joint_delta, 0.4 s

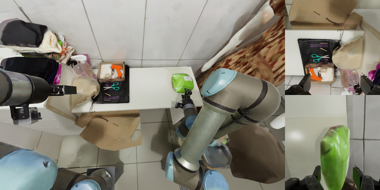R joints 63 -44 146 -256 -79 85, 535 -329 60, 88 -21 -42, 41 -10 91, 58. L joints 72 -126 113 -103 -82 -15, 374 329 411, 46 0 -89, 0 100 0, 87. Camera 144 48 798, 46 -6 -89, -6 -100 3

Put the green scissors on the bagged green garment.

R486517542447512493499 L500500500500500500501
